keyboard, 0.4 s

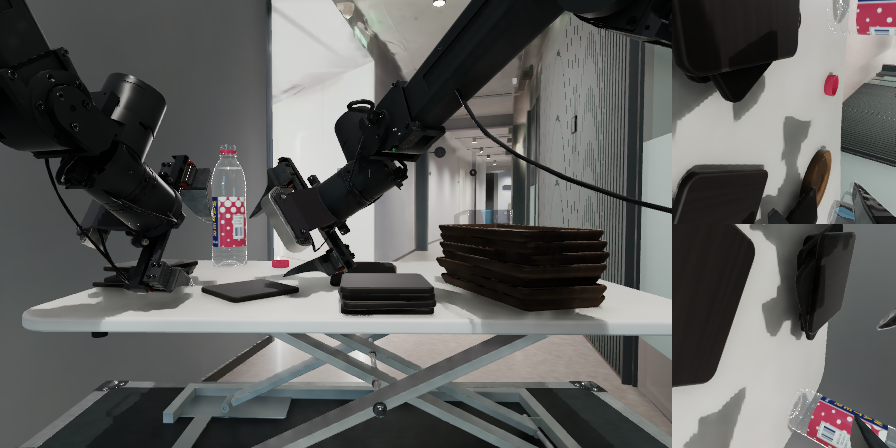R -85 47 585, -78 53 32, -52 -85 14, 88. L -177 50 539, 20 52 83, 12 -86 50, 88. Camera 107, 0 4 100, 100 0 0

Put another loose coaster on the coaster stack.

R> d5 f12 s9 k4 l2 L> d20 f12 s14 k3 e3 j1
